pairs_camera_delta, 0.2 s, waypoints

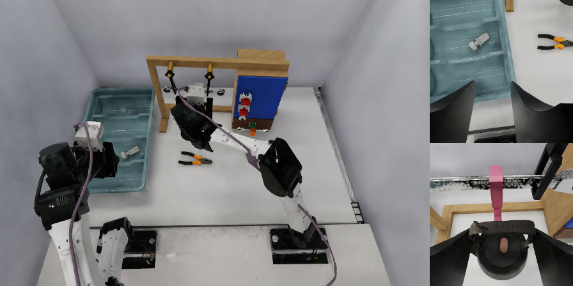R -67 -139 935, 7 -72 70, 100 8 -3, 74. L -317 45 733, 8 -46 88, 100 8 -4, 46. Camera 942, 1 -53 -85

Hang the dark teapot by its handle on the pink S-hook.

R: position x=-3 y=+9 z=+14 rotation rx=-1.5 ry=+0.5 rz=-0.9 grip=-41 | L: position x=+0 y=+0 z=+0 grip=+1
